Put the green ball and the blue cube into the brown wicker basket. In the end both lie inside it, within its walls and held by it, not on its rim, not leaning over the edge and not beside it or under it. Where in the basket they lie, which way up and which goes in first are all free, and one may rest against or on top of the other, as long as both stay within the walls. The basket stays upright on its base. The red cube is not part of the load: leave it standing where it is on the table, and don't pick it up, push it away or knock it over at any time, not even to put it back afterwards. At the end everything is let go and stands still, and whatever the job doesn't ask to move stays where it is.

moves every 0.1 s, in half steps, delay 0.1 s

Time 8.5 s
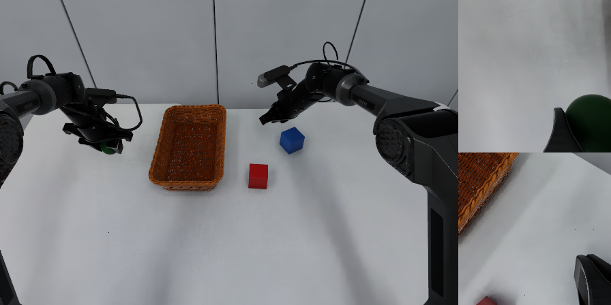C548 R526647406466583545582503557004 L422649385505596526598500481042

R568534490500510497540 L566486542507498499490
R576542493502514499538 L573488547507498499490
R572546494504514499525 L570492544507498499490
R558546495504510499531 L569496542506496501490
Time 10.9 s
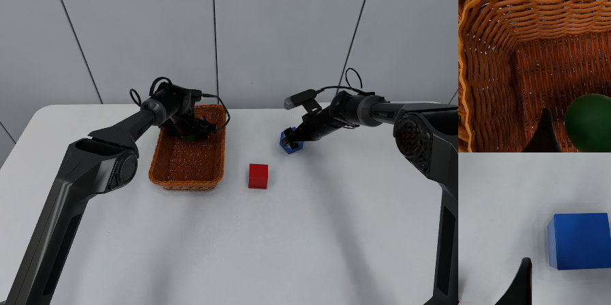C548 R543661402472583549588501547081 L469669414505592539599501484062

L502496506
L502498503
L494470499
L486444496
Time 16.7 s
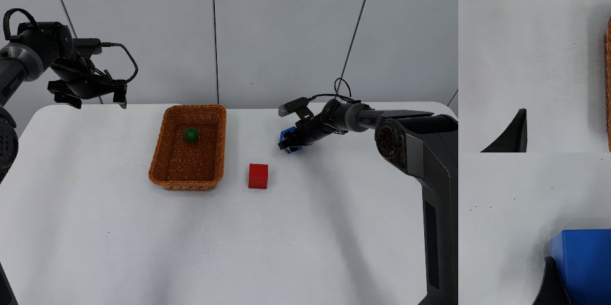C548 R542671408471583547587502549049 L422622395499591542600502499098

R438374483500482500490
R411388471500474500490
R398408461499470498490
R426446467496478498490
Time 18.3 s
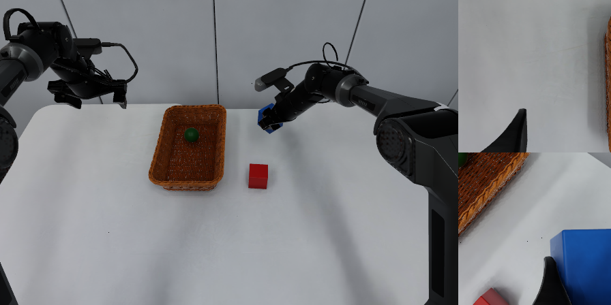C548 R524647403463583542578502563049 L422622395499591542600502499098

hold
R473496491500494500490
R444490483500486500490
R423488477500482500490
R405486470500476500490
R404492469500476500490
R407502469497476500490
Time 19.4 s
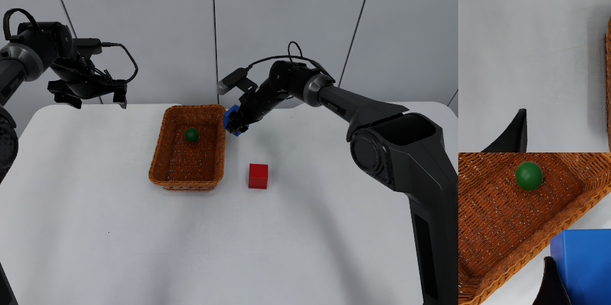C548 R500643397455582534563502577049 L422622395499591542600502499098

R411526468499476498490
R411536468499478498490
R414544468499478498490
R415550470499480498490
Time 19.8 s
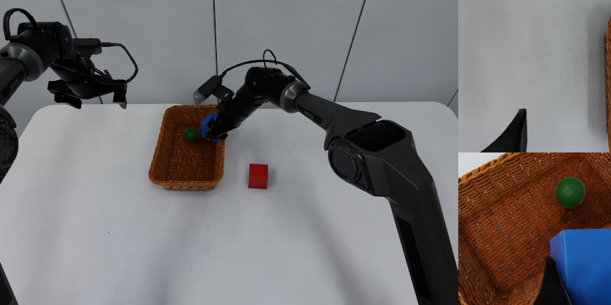C548 R486646393452582529554502584049 L422622395499591542600502499098

R425564473499486498490
R435574475497492500490
R443578479
R457574488
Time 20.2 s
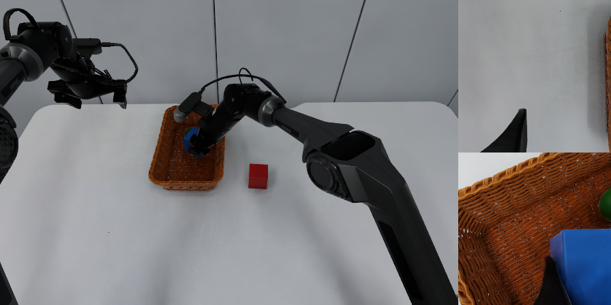C548 R475655388451583524548503588049 L422622395499591542600502499098

R468566495
R480552500
R486548498
R489536496500500500521
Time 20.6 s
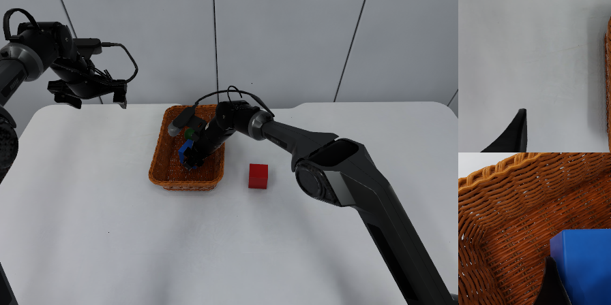C548 R472664387451583525548502588049 L422622395499591542600502499098

R491524495500498500521
R491518492498498501514
R491518492
R491518492
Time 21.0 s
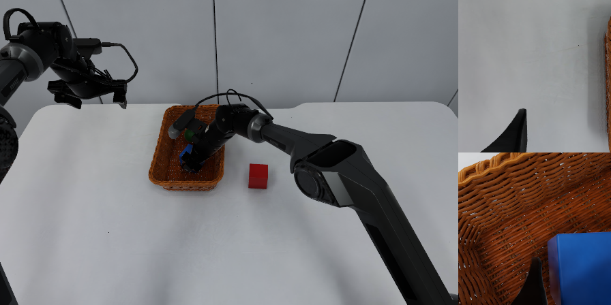C548 R472666388451583525548502588068 L422622395499591542600502499098

R491518492
R494516492
R497474490
R504428489
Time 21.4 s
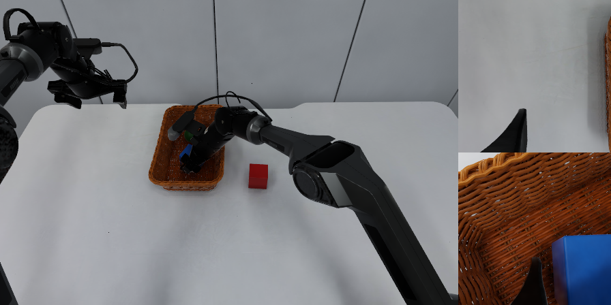C548 R471667387450583525548502588068 L422622395499591542600502499098

R515386478500500500514
R528356471502500499514
R544352455502502499525
R554362442499502498519
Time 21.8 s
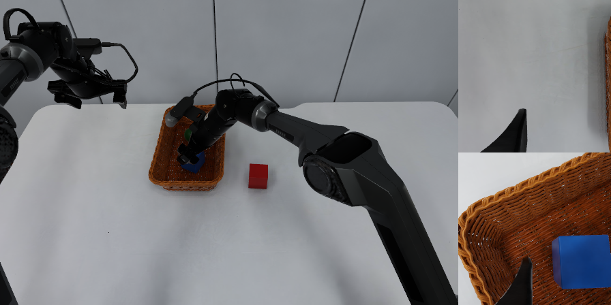C548 R472651384449582525547502588085 L422622395499591542600502499098

R542414454498500497510
R526460475
R514492489
R512504493
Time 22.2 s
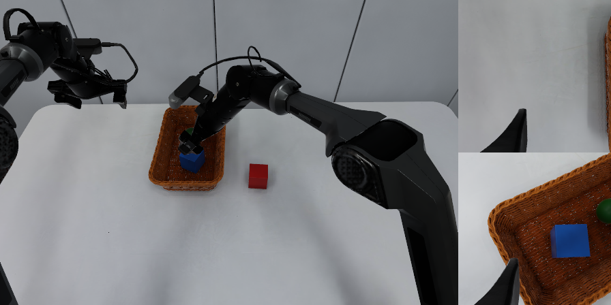C548 R477636379448582526547502588099 L422622395499591542600502499098

R511502494
R509500495
R508498497
R506496498
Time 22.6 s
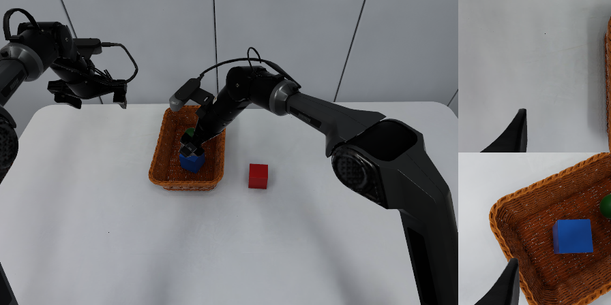C548 R478637378449583524547503588099 L422622395499591542600502499098

R503496500
R501496502
hold
hold
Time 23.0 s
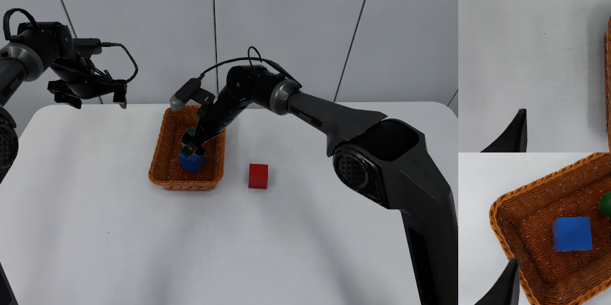C548 R478636378450583524547503588099 L422622395499591542600502499098

hold
hold
hold
hold
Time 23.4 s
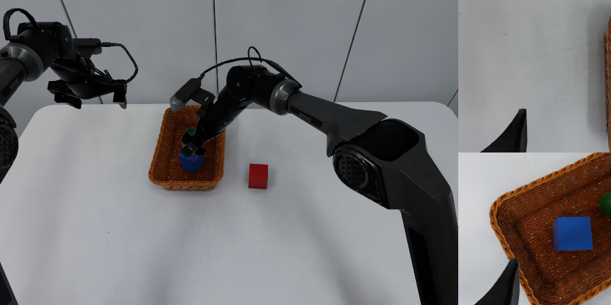C548 R478636378450583524547503588099 L422622395499591542600502499098

hold
hold
hold
hold
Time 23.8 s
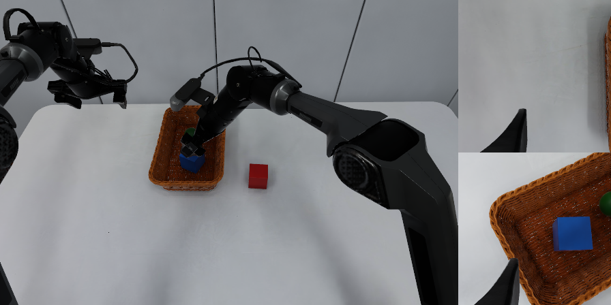C548 R478636378450583524547503588099 L422622395499591542600502499098

hold
hold
hold
hold
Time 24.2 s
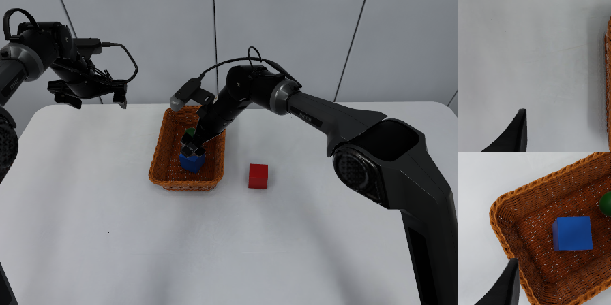C548 R478636378450583524547503588099 L422622395499591542600501499098

done
